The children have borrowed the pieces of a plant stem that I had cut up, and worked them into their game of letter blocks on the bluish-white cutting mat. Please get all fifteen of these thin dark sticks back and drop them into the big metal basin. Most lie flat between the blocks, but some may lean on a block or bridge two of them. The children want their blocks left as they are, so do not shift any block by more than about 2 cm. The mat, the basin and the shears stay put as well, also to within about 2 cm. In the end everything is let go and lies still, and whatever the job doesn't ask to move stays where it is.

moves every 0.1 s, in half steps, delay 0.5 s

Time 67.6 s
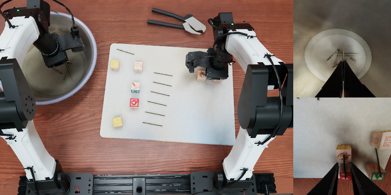C572 R559705341500600497511503599026 L430699351506600504541502409004

R500500500500500500495
R500500500500500500495
R500500500500500500495
R500500500500500500495
R500500500500500500495
R500500500500500500495
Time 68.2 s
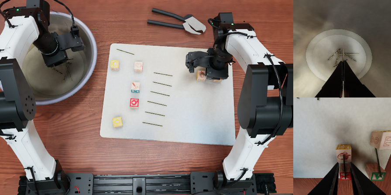C572 R559706341500600497511503599023 L430699351506600505541502409004

R500500500500500500495
R500500500500500500495
R500500500500500500495
R500500500500500500495
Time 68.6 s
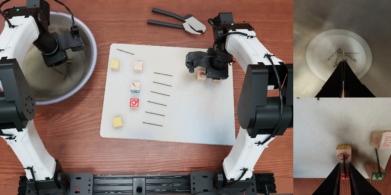C572 R559706341500600497511503599017 L430699351506600505541502409004

R500500500500500500495
hold
hold
hold
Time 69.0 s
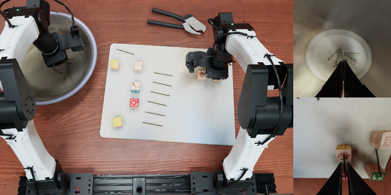C572 R559706341500600497511503599009 L430699351506600505541502409004

R500494504 L494492513506498501523
R500486509504500500509 L489484523513496502523
R500474513 L482476518511496501512
R499462515507500499500 L478468509508494502500
R499440524511500501500 L473460500506492501500
